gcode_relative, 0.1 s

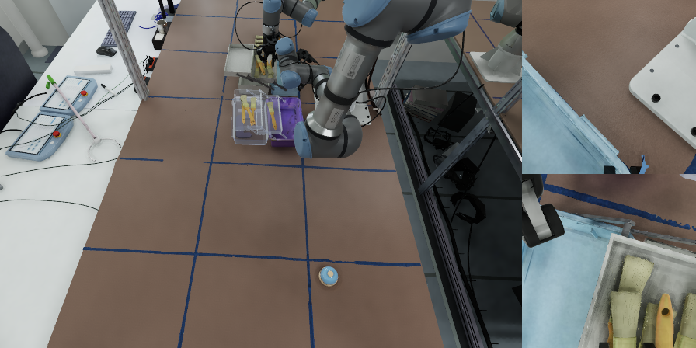R 359 -155 109, 0 0 -100, 96 26 0, 32. L 208 -54 56, -32 -30 -90, -69 72 0, 16. Camera 380 1118 1009, 0 -56 -83, -100 -3 2

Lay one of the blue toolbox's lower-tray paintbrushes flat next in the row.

T1 G91 G1 X-0.1 Y0.1 Z-0.6 A0.0 B0.0 C0.0 S31.5
T2 G91 G1 X0.0 Y0.0 Z0.0 A0.0 B0.0 C0.0 S0.0
